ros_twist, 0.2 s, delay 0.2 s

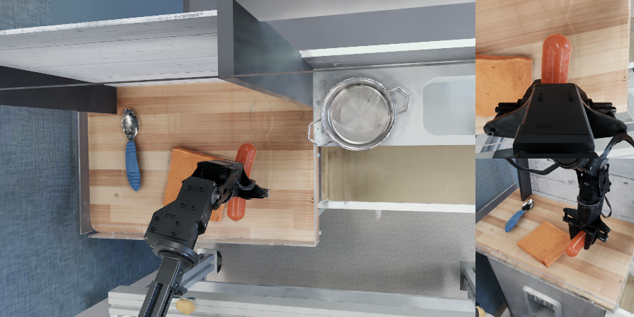R 280 -47 52, -5 2 -100, -21 -98 -1, 25. Camera 344 -257 719, -4 30 -95, -3 -95 -30

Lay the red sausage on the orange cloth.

twist: {linear: {x: -0.004, y: 0.141, z: -0.002}, angular: {x: 0.01, y: 0.03, z: -0.12}}
gripper: {position: 0.000}
